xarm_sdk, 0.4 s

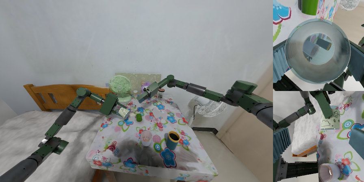R 584 -25 236, -34 82 -47, 66 -14 -74, 86. L 569 102 145, -12 -87 -48, 23 -49 84, 63. Base. Camera 132 2 548, 88 -1 -47, -1 -100 0
right.set_servo_cartesian([584.3, -24.7, 236.0, -122.3, -29.4, 40.0])
right.set_gripper_position(849)
left.set_servo_cartesian([569.0, 101.8, 145.4, 119.7, 15.2, 0.4])
left.set_gripper_position(625)
base.move(0.0, 0.0, 0.0)

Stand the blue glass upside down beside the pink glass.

right.set_servo_cartesian([578.5, 28.1, 231.4, -123.1, -23.6, 35.7])
right.set_gripper_position(850)
left.set_servo_cartesian([563.7, 107.2, 165.9, 109.3, 39.5, 13.0])
left.set_gripper_position(456)
